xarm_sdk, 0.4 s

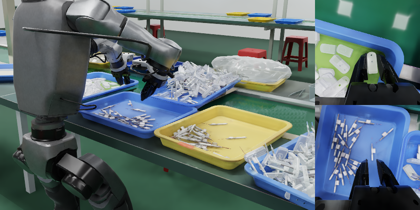R 259 -77 56, -11 49 -86, 98 20 -1, 20. L 390 146 30, 46 13 -88, 26 -96 -1, 21. Camera -565 -816 395, 73 61 -32, 64 -77 0
right.set_servo_cartesian([258.8, -76.9, 55.7, -179.0, -30.2, 101.0])
right.set_gripper_position(210)
left.set_servo_cartesian([390.2, 146.4, 29.7, -179.6, -28.9, 15.1])
left.set_gripper_position(221)

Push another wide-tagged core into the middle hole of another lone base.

right.set_servo_cartesian([258.7, -77.1, 55.7, -179.0, -30.2, 101.0])
right.set_gripper_position(228)
left.set_servo_cartesian([380.6, 144.9, 46.4, -180.3, -36.6, 7.2])
left.set_gripper_position(0)
